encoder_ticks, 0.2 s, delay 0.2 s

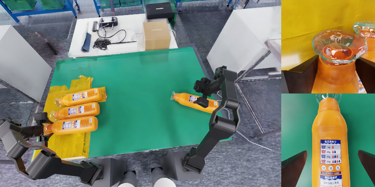R joints -27 116 100 -76 -21 -92, 367 -367 99, 13 34 -93, 91 -42 -3, 86. L joints 57 104 80 -62 21 -35, 244 506 84, 34 -14 -93, 94 4 34, 49. Camera 13 -8 834, 48 -2 -87, -8 -100 -2
1746,3371,3186,1185,1807,999,86,2692,3235,2956,1348,2288,1652,49

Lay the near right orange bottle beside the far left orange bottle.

1748,3372,3184,1185,1807,1001,86,2699,3273,2903,1440,2285,1662,35
